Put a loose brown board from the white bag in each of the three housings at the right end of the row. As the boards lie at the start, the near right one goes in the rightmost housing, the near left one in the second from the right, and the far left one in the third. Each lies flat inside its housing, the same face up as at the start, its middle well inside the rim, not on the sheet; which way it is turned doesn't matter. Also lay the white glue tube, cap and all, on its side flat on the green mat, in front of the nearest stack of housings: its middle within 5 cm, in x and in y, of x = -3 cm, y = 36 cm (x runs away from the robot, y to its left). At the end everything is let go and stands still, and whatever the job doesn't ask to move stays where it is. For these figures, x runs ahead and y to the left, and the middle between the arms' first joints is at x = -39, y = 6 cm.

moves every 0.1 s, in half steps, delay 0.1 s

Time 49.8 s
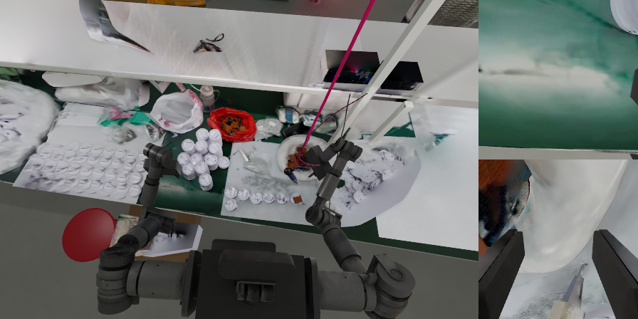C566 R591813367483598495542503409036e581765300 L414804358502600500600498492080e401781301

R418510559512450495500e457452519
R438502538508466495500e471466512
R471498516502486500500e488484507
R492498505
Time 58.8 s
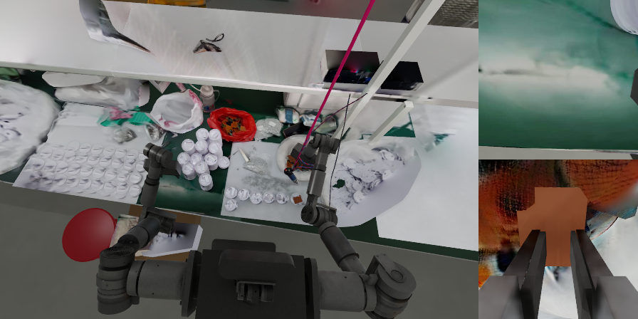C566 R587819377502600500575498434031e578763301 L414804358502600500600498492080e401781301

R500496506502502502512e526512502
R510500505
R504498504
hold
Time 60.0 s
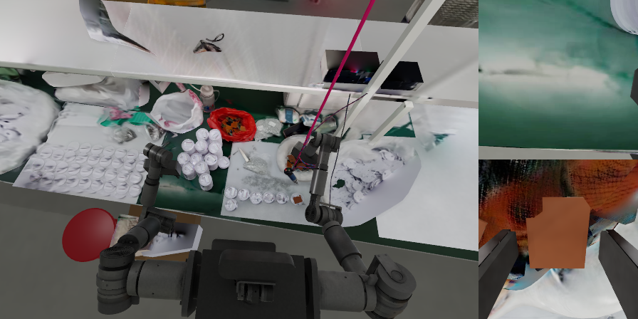C566 R587818378501600501574500433044e581764301 L414804358502600500600498492080e401781301

R500508500e500502498
R500520500e498506494
R500522500e498506494
R500512500e498504496
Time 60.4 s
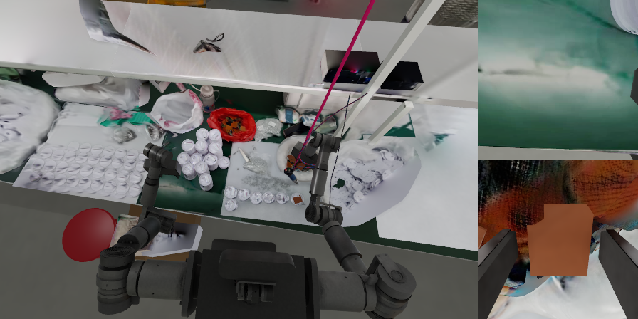C566 R587820379502600501574500433044e581764301 L414804358502600500600498492080e401781301

hold
hold
hold
hold
R500492500500500500480
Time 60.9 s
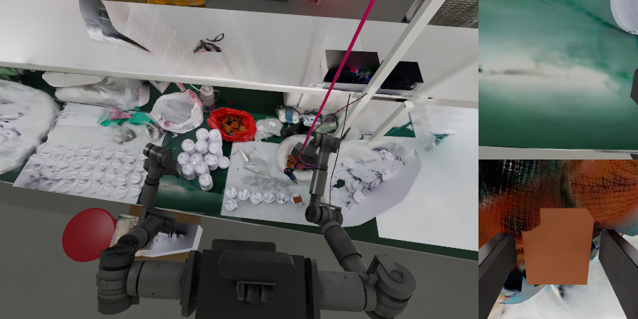C566 R587821379502600501574500433044e581764301 L414804358502600500600498492080e401781301

R498484500500500500480
R500478500502504500493
R500476500502508500493
R500476500500510500493e516500507
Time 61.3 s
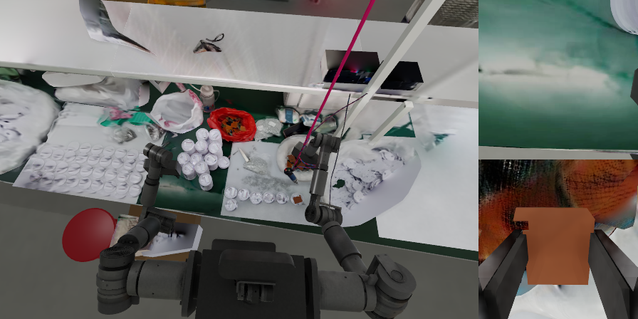C566 R588818378502600501573500431031e581764302 L414804358502600500600498492080e401781301

R498476502500510500490e521500509
R508476503500510498490
R502476502500510500504
R500486502
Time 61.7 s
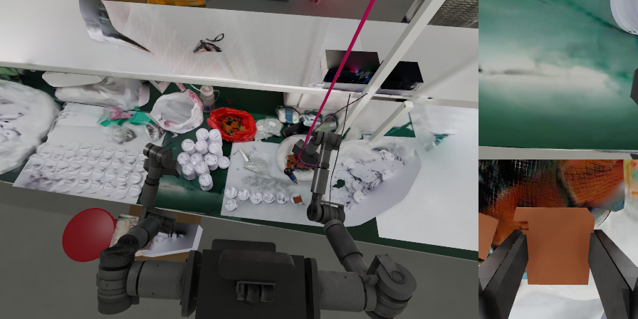C566 R587813378502600501567499426031e583763303 L414804358502600500600498492080e401781301

R500496500502500500490
hold
R500500500500500500504
hold
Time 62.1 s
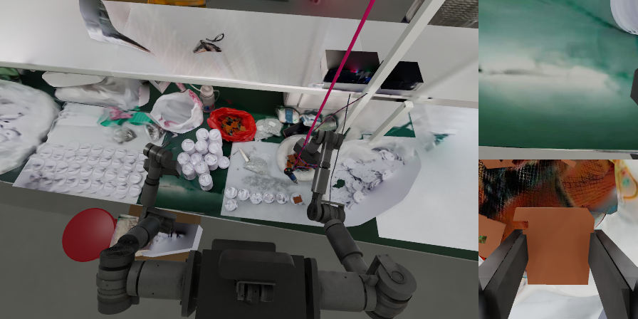C566 R588811379502600502566500425031e583763303 L414804358502600500600498492080e401781301

R500500500500500500490
hold
R500500500500500500504
R507496488499514508500e506504498
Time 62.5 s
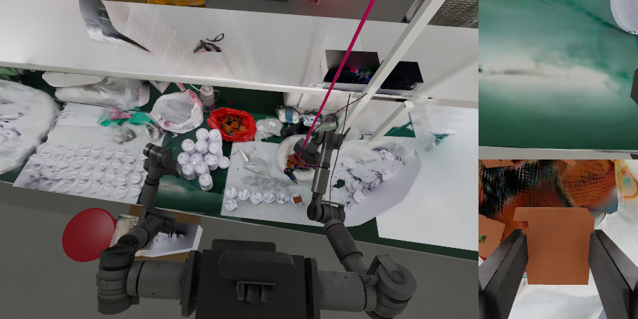C566 R587811379502600502566500425031e583763303 L414804358502600500600498492080e401781301

R523490458496542524490e519520487
R540488439492562535490e529532480
R541492449494550526504e525526482
R523498476497522512500e513514491
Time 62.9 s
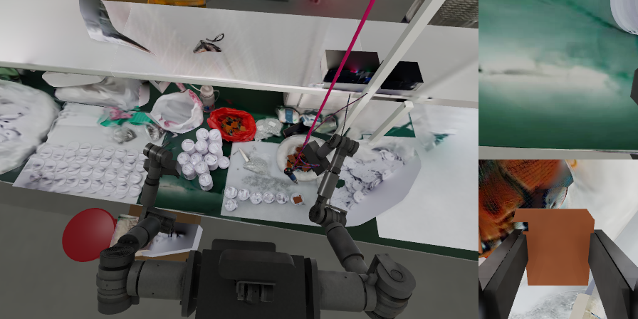C566 R592809370484599500540506408031e586766301 L414804358502600500600498492080e401781301

R508502495498504502490
hold
hold
hold
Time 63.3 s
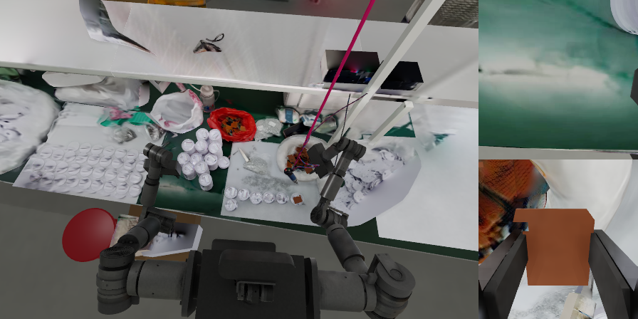C566 R594809368481598500534507406031e588769299 L414804358502600500600498492080e401781301

hold
R501504486500506500490e499510490
R501512452496520500490e502534466
R500524412490532503490e506558441
R497528384488536503490e509570421
R492528372488536501490e510570409
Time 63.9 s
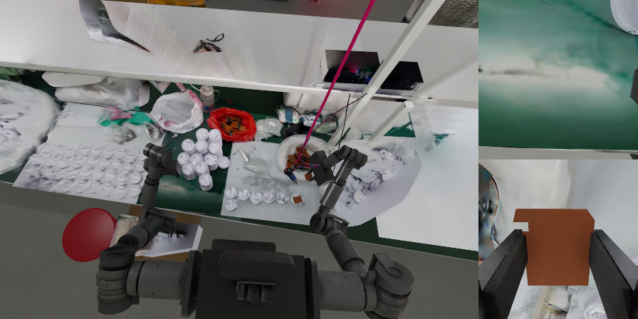C566 R593811356479598499517503402031e588776292 L414804358502600500600498492080e401781301

R491522384488528499490e509558417
R493514422492516499490e504534446
R498508468498506500490e502514476
R500504494
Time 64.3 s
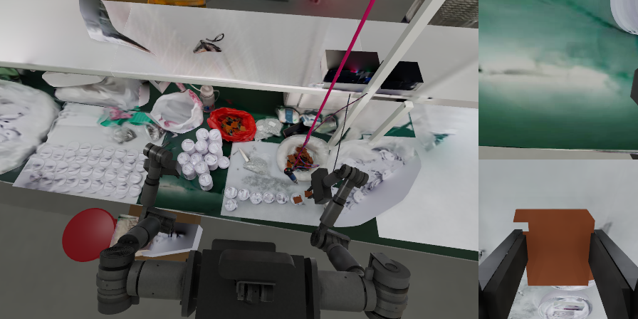C566 R591814336479598496499496400031e590786278 L414804358502600500600498492080e401781301

hold
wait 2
R482504497500494496490e486500495
R435512492503480490490e453502479
R381516488509466483490e415500459
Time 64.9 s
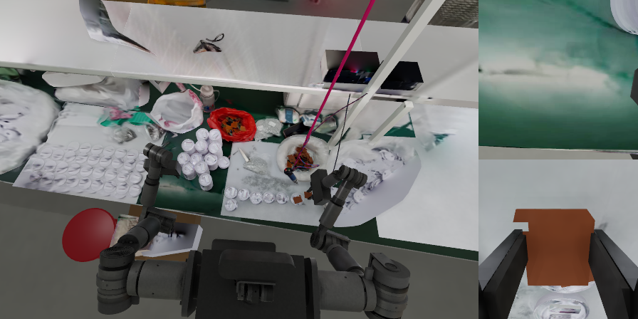C566 R587815335483598496504497400031e585786275 L414804358502600500600498492080e401781301

R352508481513458481490e396496447
R358494481513460485490e407490450
R401490486509472491504e438490466
R455494493506486498500e473494484
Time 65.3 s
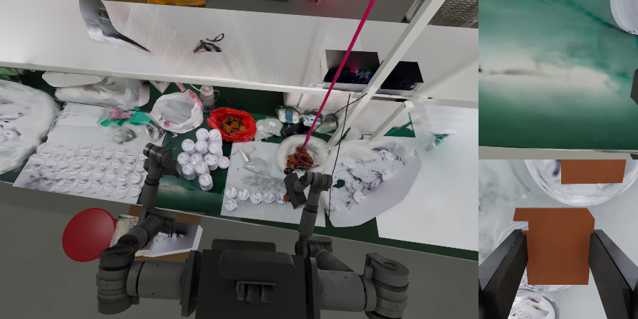C566 R560816332495600502530503405031e570785267 L414804358502600500600498492080e401781301

R488498499502496500490
hold
hold
hold
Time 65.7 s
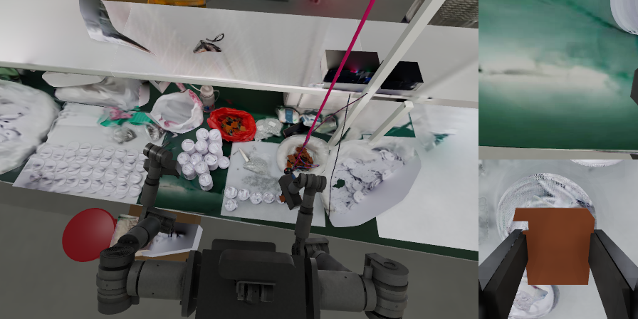C566 R559815332495600503531504405031e567785266 L414804358502600500600498492080e401781301

R500510504498494498490e500500502
R497532514495486492490e500498506
R495536514495484490504e499496508
R496518506498490494500e498498504
R498502500498498500490
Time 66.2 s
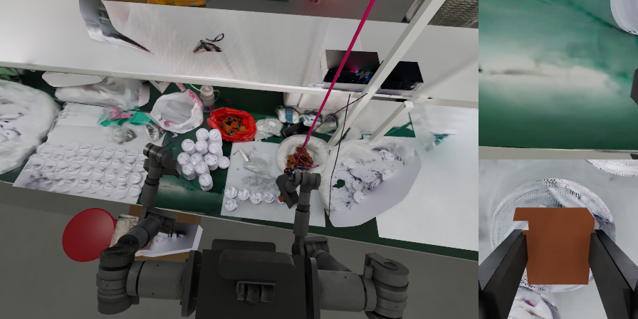C566 R559821334500600499539500408031e568785266 L414804358502600500600498492080e401781301

hold
hold
hold
hold
R500500500500500500514
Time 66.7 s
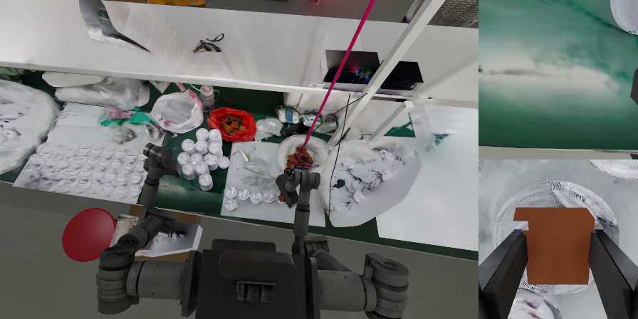C566 R559821334500600500539500408031e568784267 L414804358502600500600498492080e401781301

R500500502500500500506
hold
hold
hold
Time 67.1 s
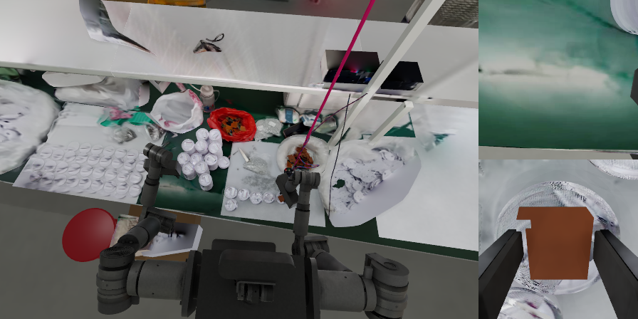C566 R559821334500600500539500408037e567784267 L414804358502600500600498492080e401781301

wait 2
R500492500
R500484500
R500478500502482500512e538508524
R500476502502466500512e554510531
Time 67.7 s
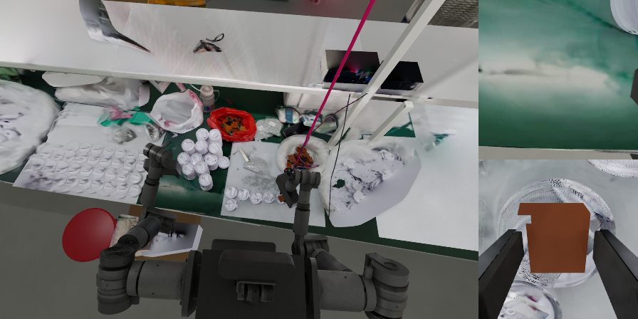C566 R558819334499600499542500409042e568784268 L414804358502600500600498492080e401781301

R510476505502462496500
R506474504502464498500
R502484504500474498500
R502496504500484498500e531502518
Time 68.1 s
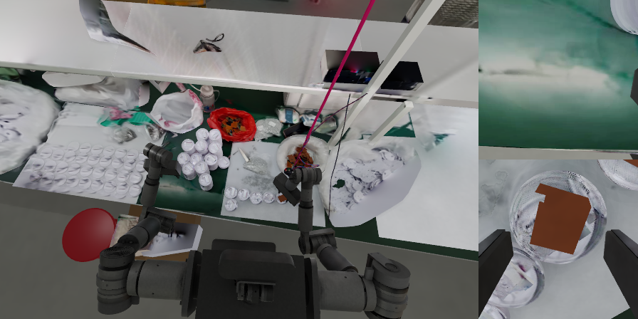C566 R558814334499600500566500424049e576785274 L414804358502600500600498492080e401781301

R502500502500492500500e527504510
R508500503
R502500500
hold
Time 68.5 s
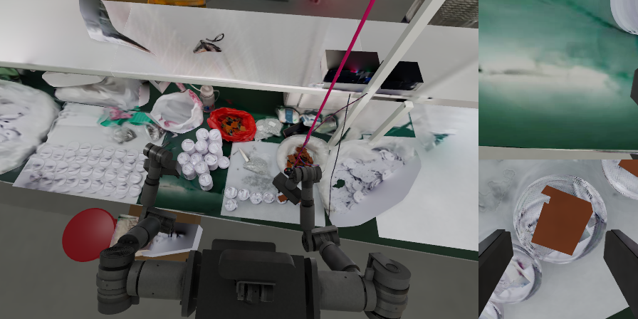C566 R558813334500600500569500427049e580786275 L414804358502600500600498492080e401781301

hold
R522504493496510500500e508502499
R571516475484536503500e530508498
R619524454470564504500e552514499
R640522441464576504500e564514498
R626514440468572504500e564514494
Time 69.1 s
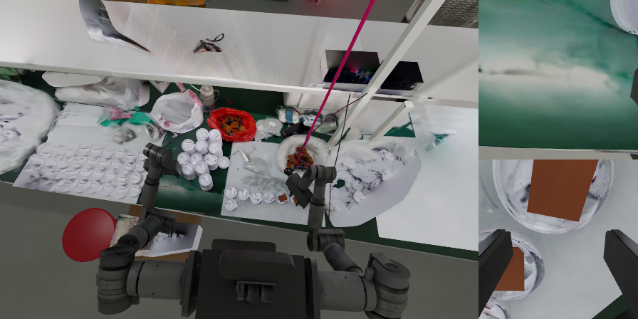C566 R575816327495599485542489410049e586787275 L414804358502600500600498492080e401781301

R583506459480548501500e544508495
R537504484492518501500e520504497
R508502497
hold
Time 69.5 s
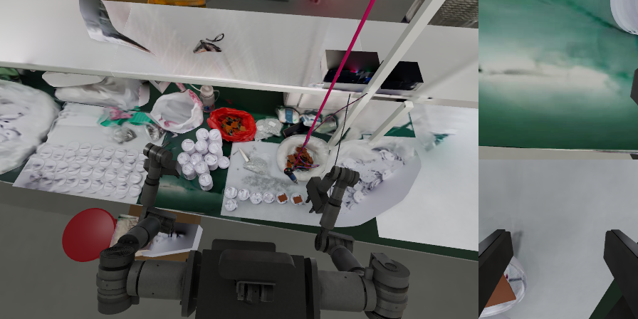C566 R590817321488596475515477404049e594788275 L414804358502600500600498492080e401781301

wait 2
R503498518502502500500e497494510
R514494563506506498500e488478537
R527488612512506497500e480456567
R534478646518502497500e474436588
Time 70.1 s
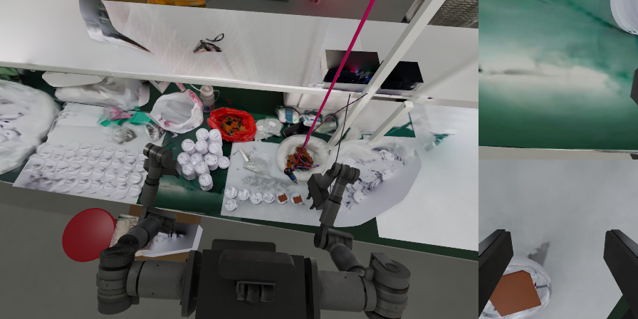C566 R593818329489597478512479403049e592785280 L414804358502600500600498492080e401781301

R534470658518500495500e470418598
R526464651516494495500e470410594
R513458631514488495500e473410582
R503462604512486495500e478422562
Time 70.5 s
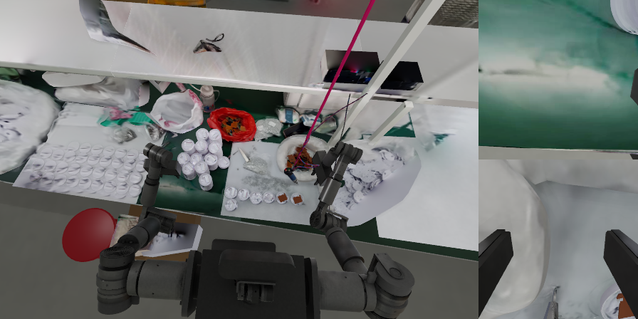C566 R601813360494599490513490401049e587770297 L414804358502600500600498492080e401781301

R496472562508490497500e484450537
R496486524e495478516
R498494506
hold
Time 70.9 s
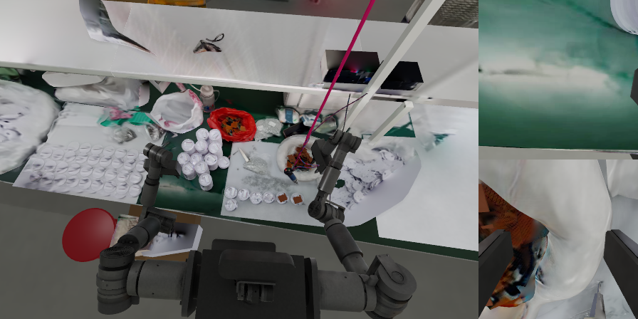C566 R601808371496600494519495402049e584761305 L414804358502600500600498492080e401781301

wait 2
R491502511500494498500e500494504
R462502539504486496500e497486510
R432504567510478493500e495474518
R415508574510472493500e493468522
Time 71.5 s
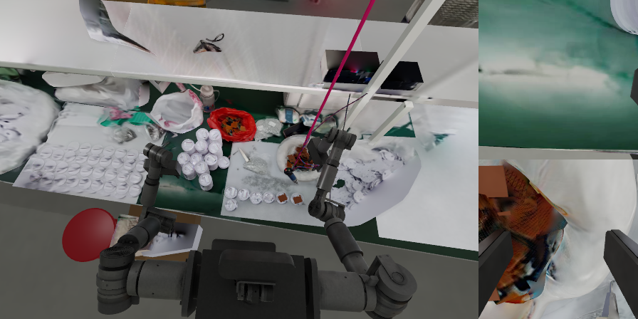C566 R593810379499600497528498404049e584758307 L414804358502600500600498492080e401781301

R414512564508474493500e493466522
R429514547506480494500e495470518
R456508529504488496500e497480512
R483502511e498490506
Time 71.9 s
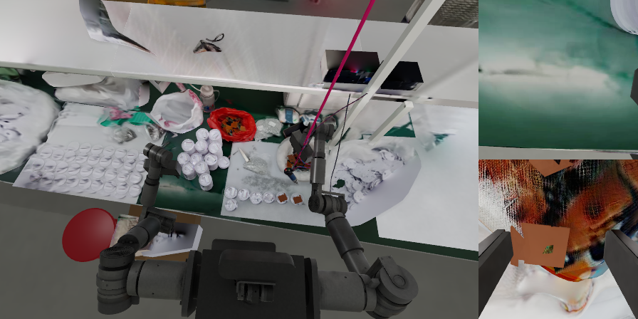C566 R579813389503600502543500410049e583753310 L414804358502600500600498492080e401781301

hold
hold
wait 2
R500514502500508502500e502500500
R496540504498522506500e502498502
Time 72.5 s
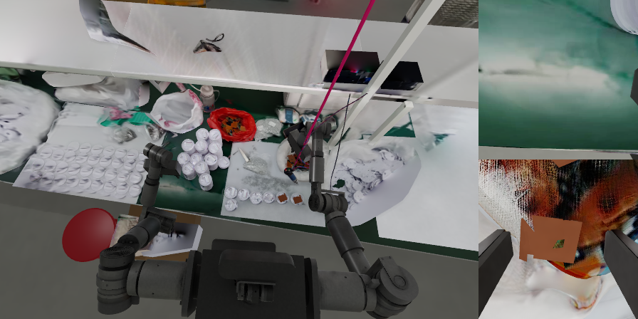C566 R578813390503600502542501409049e583752311 L414804358502600500600498492080e401781301

R494544502497524508500e502496502
R496522498498512504500e502498502
R498506500
hold
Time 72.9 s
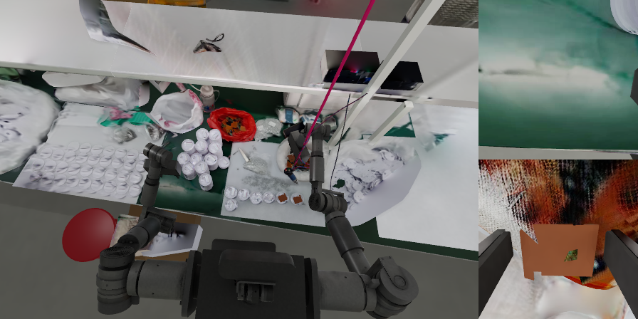C566 R577818391500600501530501405049e583752311 L414804358502600500600498492080e401781301

hold
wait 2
R500504498e502500500
R500512498e502500500
R502514500e500498502
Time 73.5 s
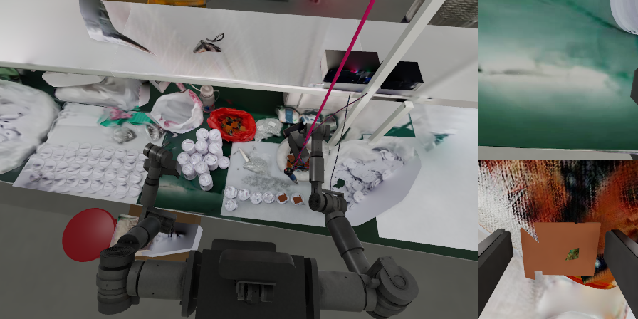C566 R577819391500600502530502405049e583752311 L414804358502600500600498492080e401781301

R500508500e500496504
hold
hold
hold
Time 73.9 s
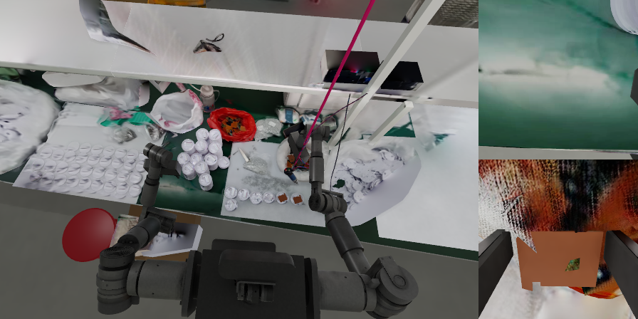C566 R577820391500600502530502405049e583752311 L414804358502600500600498492080e401781301

hold
R500500500498500500484
R500500500498500500484
R500498502500500500493
R500500500500500500493
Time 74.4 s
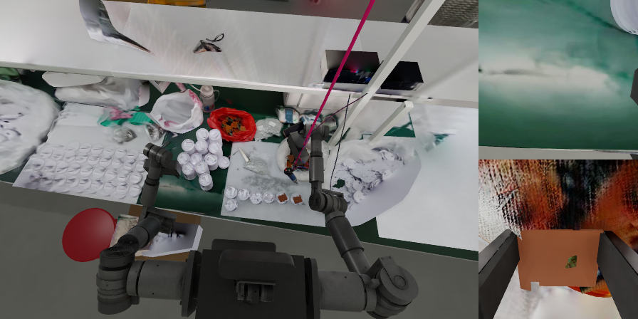C566 R577821391500600501531501405040e583752311 L414804358502600500600498492080e401781301

R500500498500500500493
hold
hold
hold
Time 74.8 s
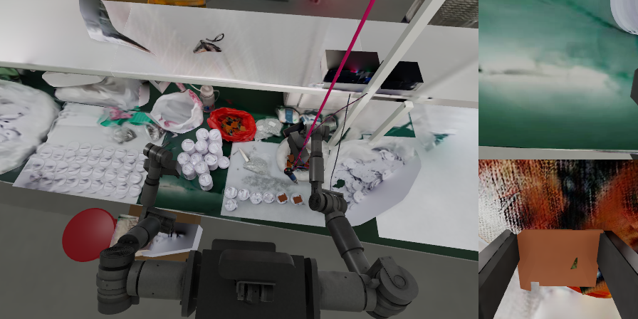C566 R577821391500600501530501405040e583752311 L414804358502600500600498492080e401781301

hold
R500492500
R500484500
R500478500500492500490
R500476502500486500490
R500476502500484498504
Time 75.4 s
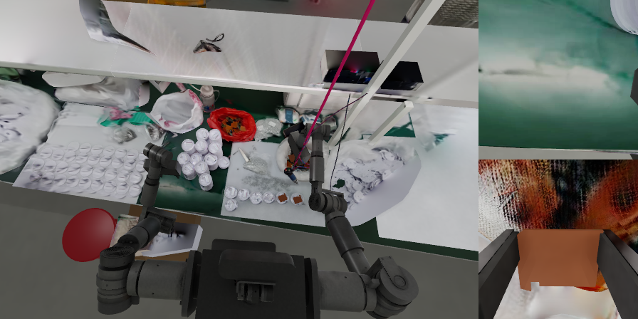C566 R577818390500600500535500406040e583751311 L414804358502600500600498492080e401781301

R500476502500484498500
R500476502500484500490
R500476500500484500490e512502503
R500484502502492500504e510504501
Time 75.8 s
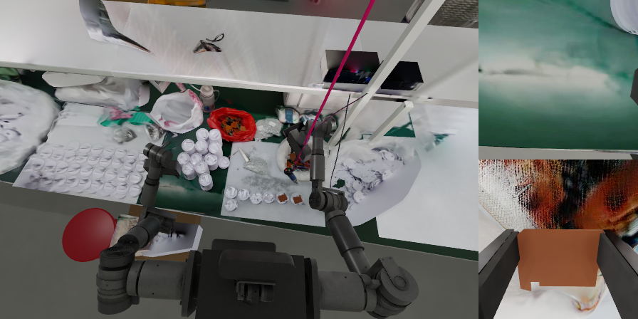C566 R575813390499600500546500411040e583750312 L414804358502600500600498492080e401781301

R508496501
R502500500500498500490
hold
R500500500500500500504
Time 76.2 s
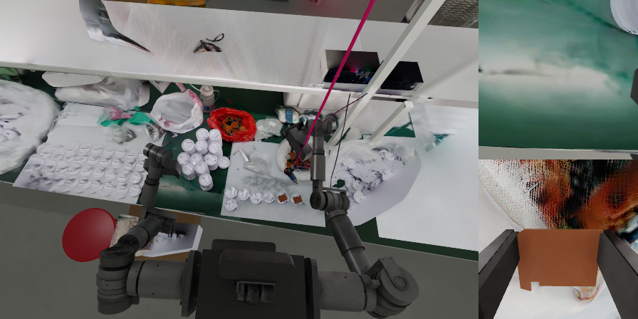C566 R577811391500600501547501412040e584750312 L414804358502600500600498492080e401781301

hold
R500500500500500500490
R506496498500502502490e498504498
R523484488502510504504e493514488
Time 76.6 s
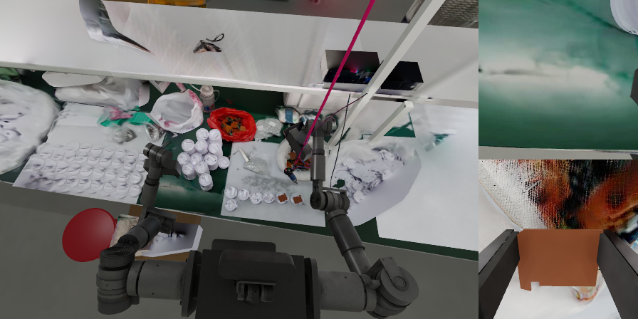C566 R577811391500600501547501412040e584751312 L414804358502600500600498492080e401781301

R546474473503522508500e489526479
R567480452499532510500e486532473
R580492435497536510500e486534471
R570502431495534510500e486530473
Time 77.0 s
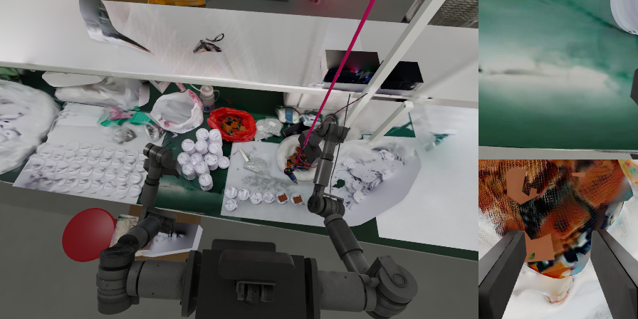C566 R592806382495600502527503404034e582755308 L414804358502600500600498492080e401781301

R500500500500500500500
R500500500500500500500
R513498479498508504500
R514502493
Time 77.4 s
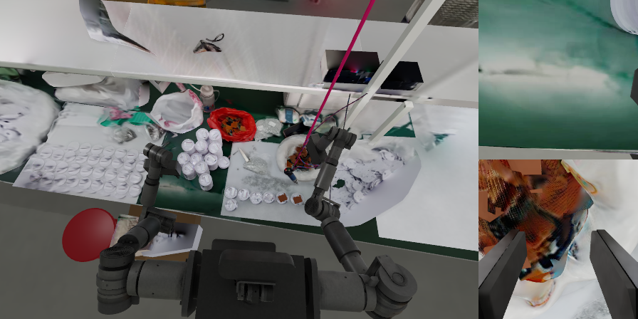C566 R596806378493600500520502402034e580757306 L414804358502600500600498492080e401781301

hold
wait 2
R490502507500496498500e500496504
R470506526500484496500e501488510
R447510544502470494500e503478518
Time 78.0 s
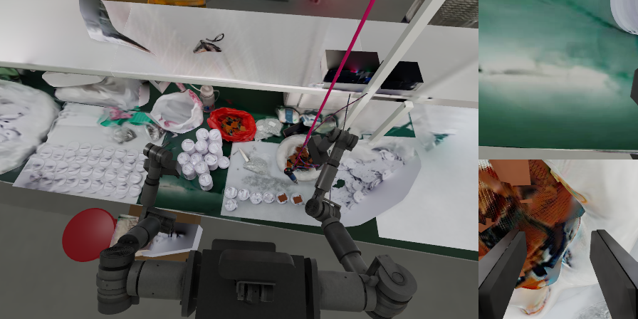C566 R594807378494600500524501403034e581757306 L414804358502600500600498492080e401781301

R433516546501462492500e503474520
R434522538499460492500e505472522
R448520527500468494500e505474518
R469514516500480496500e503482512
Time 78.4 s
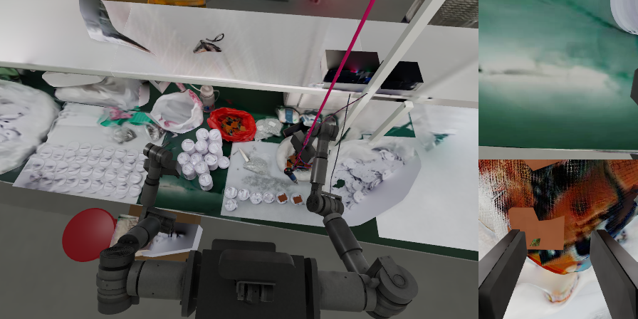C566 R580812387498600499548500412034e581752310 L414804358502600500600498492080e401781301

R488506505498492498500e502490506
hold
hold
hold
